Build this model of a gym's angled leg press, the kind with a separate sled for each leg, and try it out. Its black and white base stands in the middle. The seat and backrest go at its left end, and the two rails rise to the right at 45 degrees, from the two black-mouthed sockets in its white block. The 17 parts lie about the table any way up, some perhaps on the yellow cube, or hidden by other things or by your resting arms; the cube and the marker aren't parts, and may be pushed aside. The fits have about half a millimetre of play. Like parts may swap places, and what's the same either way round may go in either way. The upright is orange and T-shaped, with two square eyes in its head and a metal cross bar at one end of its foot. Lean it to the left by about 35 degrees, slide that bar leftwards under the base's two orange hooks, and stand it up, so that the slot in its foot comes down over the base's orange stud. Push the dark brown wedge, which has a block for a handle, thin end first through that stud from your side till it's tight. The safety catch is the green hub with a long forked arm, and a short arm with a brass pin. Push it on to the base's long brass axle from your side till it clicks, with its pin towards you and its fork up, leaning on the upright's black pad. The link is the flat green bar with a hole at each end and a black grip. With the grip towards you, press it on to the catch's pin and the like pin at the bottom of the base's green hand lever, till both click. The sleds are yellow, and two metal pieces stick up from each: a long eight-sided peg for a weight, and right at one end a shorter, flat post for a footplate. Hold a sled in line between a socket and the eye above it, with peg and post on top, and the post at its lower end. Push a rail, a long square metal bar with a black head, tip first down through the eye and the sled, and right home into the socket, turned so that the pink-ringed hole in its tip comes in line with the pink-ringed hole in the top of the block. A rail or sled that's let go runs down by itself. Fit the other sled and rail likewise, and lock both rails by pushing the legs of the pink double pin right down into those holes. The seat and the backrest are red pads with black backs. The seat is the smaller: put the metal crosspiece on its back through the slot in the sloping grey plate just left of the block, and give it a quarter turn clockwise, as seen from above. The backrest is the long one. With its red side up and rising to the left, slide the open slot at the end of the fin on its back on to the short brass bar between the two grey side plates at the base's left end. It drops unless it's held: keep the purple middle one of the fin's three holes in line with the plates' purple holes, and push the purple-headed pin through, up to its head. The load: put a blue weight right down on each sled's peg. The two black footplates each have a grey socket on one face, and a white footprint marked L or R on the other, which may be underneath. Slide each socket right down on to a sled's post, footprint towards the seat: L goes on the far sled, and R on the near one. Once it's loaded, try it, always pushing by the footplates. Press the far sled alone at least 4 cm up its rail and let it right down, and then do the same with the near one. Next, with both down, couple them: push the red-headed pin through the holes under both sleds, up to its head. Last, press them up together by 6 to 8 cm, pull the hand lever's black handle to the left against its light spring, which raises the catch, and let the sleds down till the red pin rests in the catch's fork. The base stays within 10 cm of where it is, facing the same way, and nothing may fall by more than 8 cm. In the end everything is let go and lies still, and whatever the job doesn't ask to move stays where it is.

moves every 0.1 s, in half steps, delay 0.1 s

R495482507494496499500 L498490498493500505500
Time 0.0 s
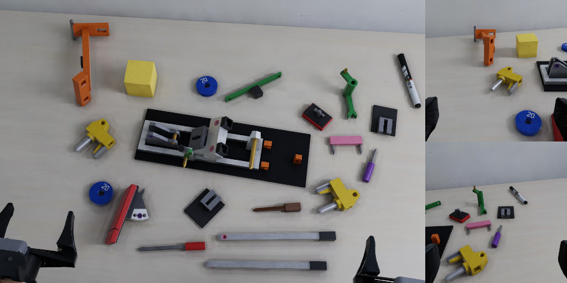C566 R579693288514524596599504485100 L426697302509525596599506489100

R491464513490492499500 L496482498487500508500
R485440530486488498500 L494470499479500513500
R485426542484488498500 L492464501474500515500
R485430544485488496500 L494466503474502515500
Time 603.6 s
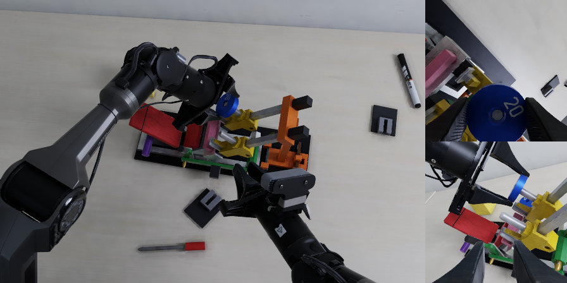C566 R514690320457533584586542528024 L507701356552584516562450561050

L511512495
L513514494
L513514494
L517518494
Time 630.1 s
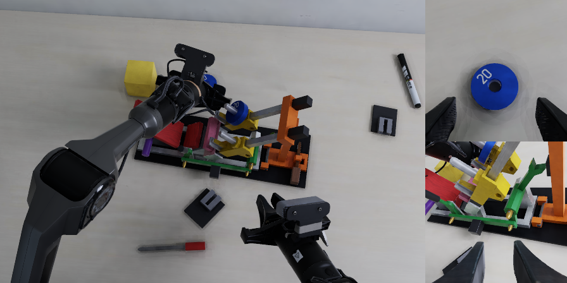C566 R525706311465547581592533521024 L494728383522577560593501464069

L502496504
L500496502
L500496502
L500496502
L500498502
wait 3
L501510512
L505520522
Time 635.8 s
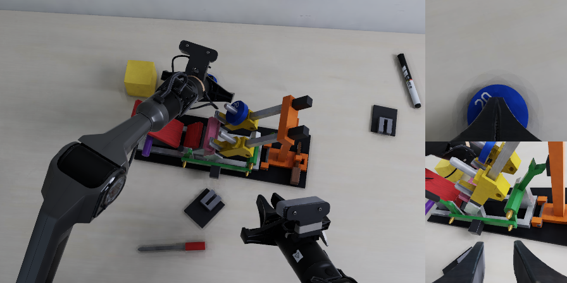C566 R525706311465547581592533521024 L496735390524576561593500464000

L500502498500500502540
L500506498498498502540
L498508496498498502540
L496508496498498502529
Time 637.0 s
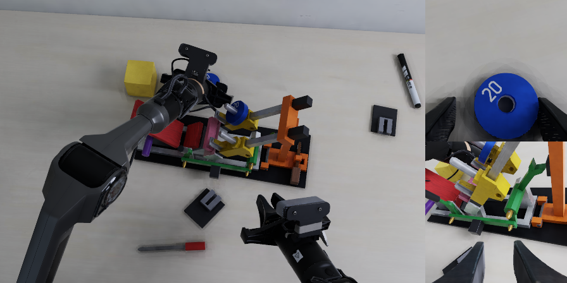C566 R525706311465547581592533521024 L495737389522577560593501465069

L493438473
L498440480
L500448486
L503462492
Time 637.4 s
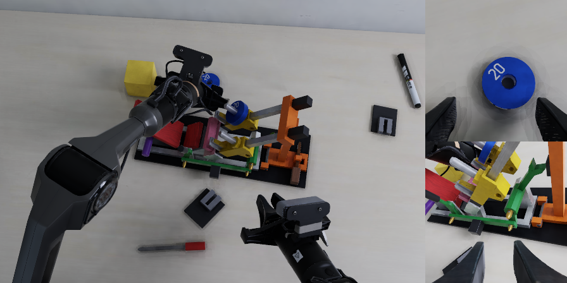C566 R525706311465547581592533521024 L493732385522577560594501465069

L504470498
L504474502
L506474501
L506474503
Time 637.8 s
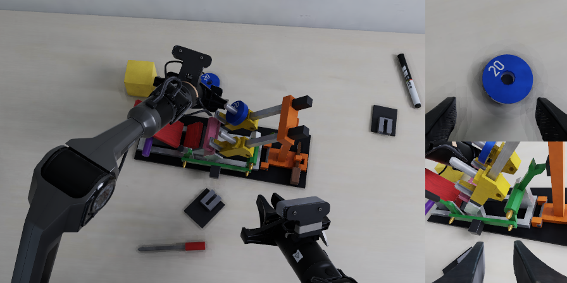C566 R525706311465547581592533521024 L493731384521577560594501465069

L506474503
L506472503
L506474503
L506474503
L506474503
L506474503
L506472503
L504476502
L504484502
L502490502
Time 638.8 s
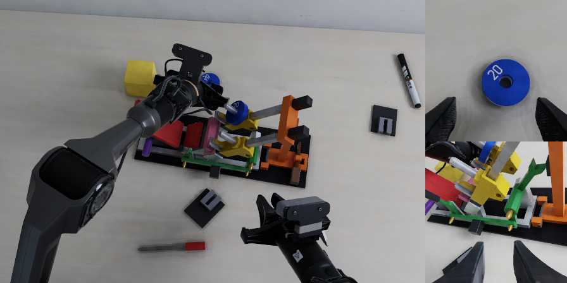C566 R525706311465547581592533521024 L493729384522576561594501465069

L502492500
L502492500
L502492500
L502492500
L502492500
L502492500
L502492500
L500494500
hold
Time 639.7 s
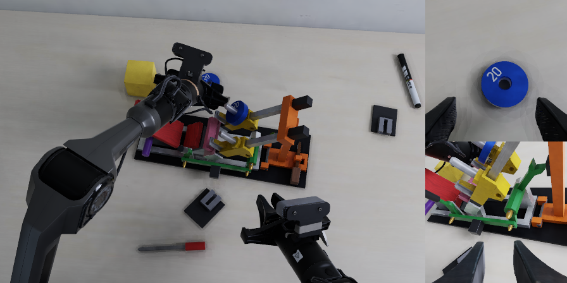C566 R525706311465547581592533521024 L493728384523576561594501465069

hold
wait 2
L501498508494498503500
L502498514491496505500
L501500510491498505500
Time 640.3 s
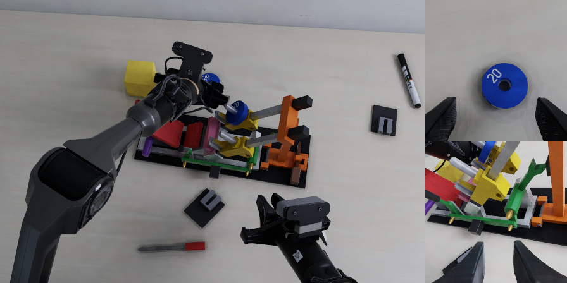C566 R525706311465547581592533521024 L494727385522576561594501465069

L503510506485498508500
L504516504479498509500
L502518502483498508500
L504516496483500506500
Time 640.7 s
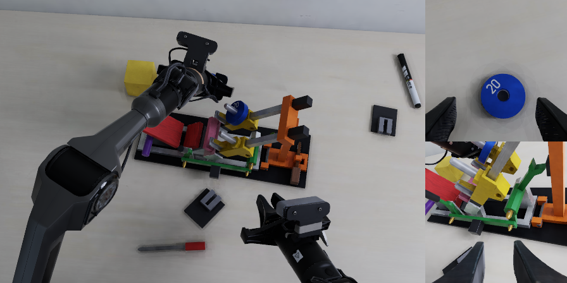C566 R525706311465547581592533521024 L495725387520579558594501466069

L505516493483502506500
L507516493483504506500
L507516491484504504500
L503516492488502503500
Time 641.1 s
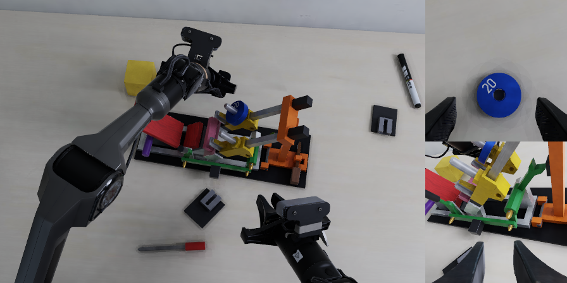C566 R525706311465547581592533521024 L496725387518583552594501465069

L501516494492502501500
L499516494494502503500
L502516496494502501500
L500516496
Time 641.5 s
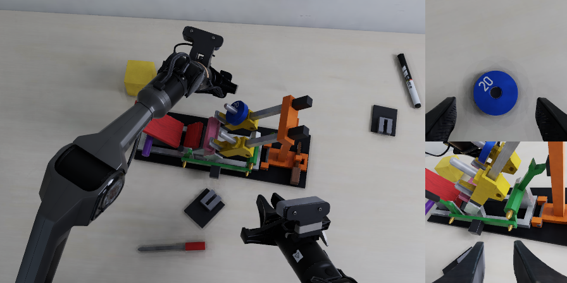C566 R525706311465547581592533521024 L497725386518584550593501464069

L500516496
L498516496
L498516496
L498516496
L498516496
L498516496
L498516496
